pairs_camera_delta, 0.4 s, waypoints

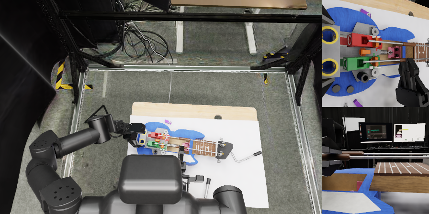R 111 230 1244, 12 -86 50, -5 50 86, 12. L -98 168 1262, 59 36 72, -14 93 -35, 88. Camera 1364, 2 -36 -93

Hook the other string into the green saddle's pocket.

R: position x=-3 y=-1 z=-1 rotation rx=+0.0 ry=-0.2 rz=-0.4 grip=+15 | L: grip=-41
